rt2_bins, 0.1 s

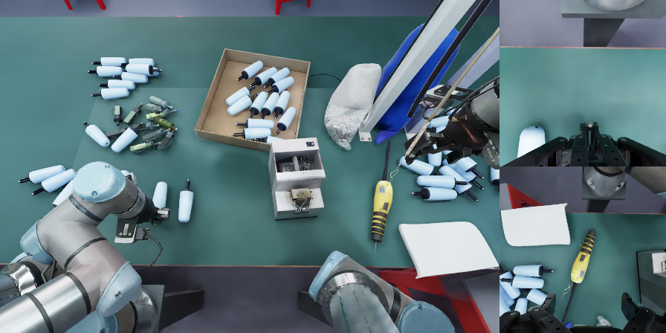R 340 -390 261, 0 1 -100, 0 100 1, 87. L 255 284 30, 1 0 -100, 0 100 0, 10. Camera 86 0 757, 43 1 -90, 1 -100 -1

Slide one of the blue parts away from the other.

0 128 128 128 128 128 128 1 128 128 128 128 128 128 255
